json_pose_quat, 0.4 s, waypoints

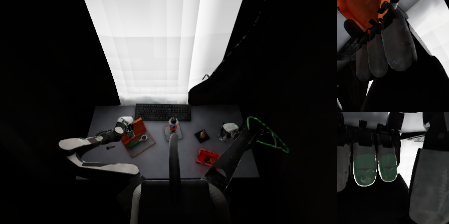R 393 -370 15, 3 67 -74, -100 4 -1, 30, tips 37 97 76, 40 44 84, 18 74 8, 34 71 -5, 48 69 -18. L 349 271 128, -5 -54 -84, 97 16 -16, 32, tips 29 -98 89, 32 -43 96, 16 -73 20, 28 -76 2, 48 -71 -4. Camera -169 15 1170, 55 1 -83, 2 -100 0
{"right": {"position": [0.393, -0.370, 0.015], "rotation": [0.260, -0.647, 0.672, 0.247], "gripper": 0.030, "thumb": [0.037, 0.097, 0.076], "index": [0.040, 0.044, 0.084], "middle": [0.018, 0.074, 0.008], "ring": [0.034, 0.071, -0.005], "little": [0.048, 0.069, -0.018]}, "left": {"position": [0.349, 0.271, 0.128], "rotation": [0.155, 0.605, 0.745, -0.235], "gripper": 0.032, "thumb": [0.029, -0.098, 0.089], "index": [0.032, -0.043, 0.096], "middle": [0.016, -0.073, 0.020], "ring": [0.028, -0.076, 0.002], "little": [0.048, -0.071, -0.004]}}

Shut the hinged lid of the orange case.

{"right": {"position": [0.391, -0.369, 0.013], "rotation": [0.257, -0.648, 0.672, 0.249], "gripper": 0.018, "thumb": [0.037, 0.098, 0.076]}, "left": {"position": [0.384, 0.295, 0.159], "rotation": [0.143, 0.694, 0.645, -0.287], "gripper": 0.043, "thumb": [0.029, -0.099, 0.089], "index": [0.032, -0.042, 0.096]}}
